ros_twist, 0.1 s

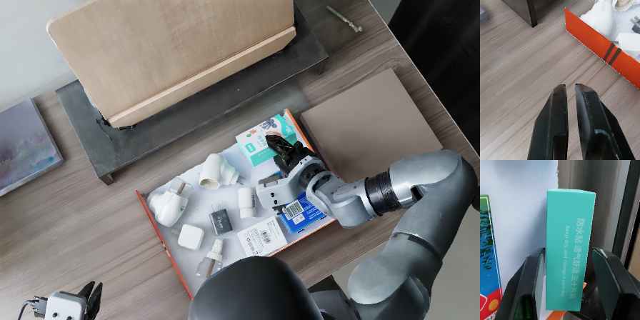R 292 -161 50, 81 18 -56, 57 2 82, 36. L 204 210 114, 60 -56 -58, -68 -74 2, 7. Camera 90 13 975, 22 -11 -97, -46 -89 0

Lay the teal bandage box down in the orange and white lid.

right_twist: {linear: {x: -0.003, y: -0.003, z: -0.002}, angular: {x: -0.01, y: -0.04, z: -0.01}}
right_gripper: {position: 0.059}
left_twist: {linear: {x: 0.000, y: 0.000, z: 0.000}, angular: {x: 0.00, y: 0.00, z: 0.00}}
left_gripper: {position: 0.007}
